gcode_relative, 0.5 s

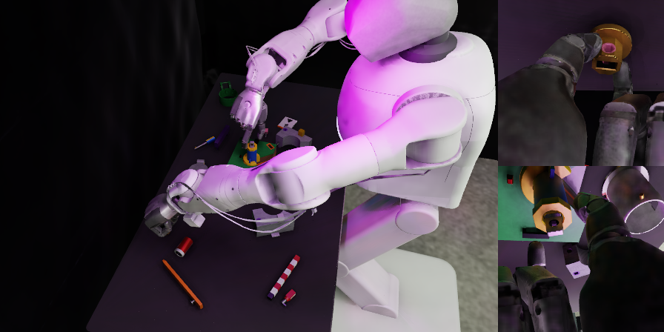R 425 -1 153, 2 -3 -100, -56 -83 2, 47, tips -54 -65 202, -51 -122 201, -28 -77 98, -6 -78 91, 12 -85 82. L 627 291 22, 3 -2 -100, 84 55 2, 21, tips -46 82 195, -45 112 195, -26 79 99, -6 81 93, 13 87 83. Camera 227 890 994, 16 -67 -72, -97 -22 0

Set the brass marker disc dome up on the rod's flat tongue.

T1 G91 G1 X0.0 Y0.0 Z0.0 A0.0 B0.0 C0.0 S49.8
T2 G91 G1 X0.3 Y-0.1 Z12.4 A-0.1 B0.0 C0.2 S0.0
